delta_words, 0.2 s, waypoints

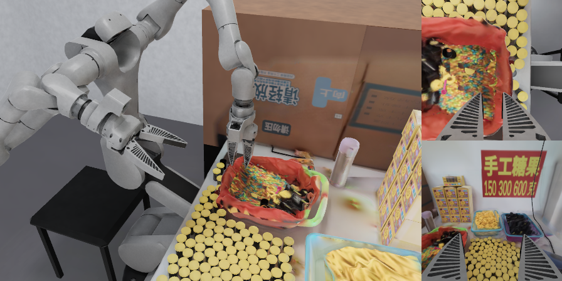R -95 518 679, 87 38 -31, -34 1 -94, 119. L 103 768 982, 0 100 -1, -94 0 34, 40. Camera 896, 0 56 83, 100 0 0

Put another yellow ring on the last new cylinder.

L right 17 down 7 near 29 tipaway 0 open 4
